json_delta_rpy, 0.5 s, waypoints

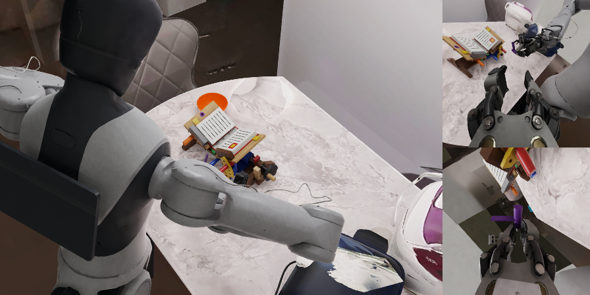R 300 -61 162, 63 70 -33, -49 3 -87, 14. L 273 159 269, 23 -95 -23, -90 -29 34, 33. Camera -613 -669 1398, 60 35 -72, 50 -87 0

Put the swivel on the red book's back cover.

{"right": {"position": {"x": -7.4, "y": 43.9, "z": 29.9}, "rotation": {"roll": -16.3, "pitch": -22.8, "yaw": 23.0}, "grip": 0.00}, "left": {"position": {"x": -0.4, "y": -0.4, "z": -0.1}, "rotation": {"roll": 0.0, "pitch": 0.0, "yaw": -0.1}, "grip": 0.28}}
